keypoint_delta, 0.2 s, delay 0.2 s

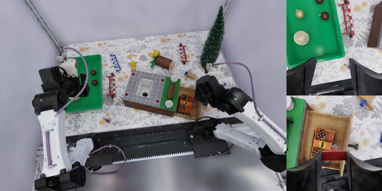R 269 701 367, 5 69 72, 100 1 -7, 42. L -302 631 369, 6 66 75, 100 -1 -7, 63. Camera 881, -2 89 46, 100 2 0

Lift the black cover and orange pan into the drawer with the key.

R489503504541498499457498505 L500500500504500500495500500
